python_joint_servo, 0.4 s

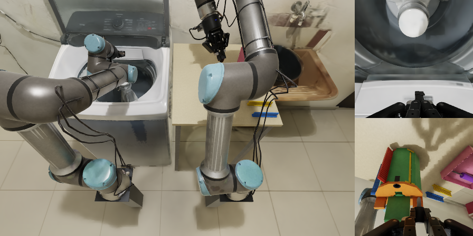R joints 96 -61 43 -27 -108 164, 461 -201 1079, -63 -37 -68, 50 -86 1, 18. L joints 79 -80 113 -165 -83 -7, 671 338 905, 67 0 -74, 1 100 1, 0. Camera -184 3 1611, 52 -1 -85, 0 -100 2
right.servo_j([1.675, -1.071, 0.750, -0.471, -1.883, 2.855])
right.gripper.move(0.018)
left.servo_j([1.381, -1.399, 1.976, -2.872, -1.451, -0.128])
left.gripper.move(0.000)

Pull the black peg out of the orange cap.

right.servo_j([1.235, -1.827, 1.553, -1.323, -1.601, 2.402])
right.gripper.move(0.000)
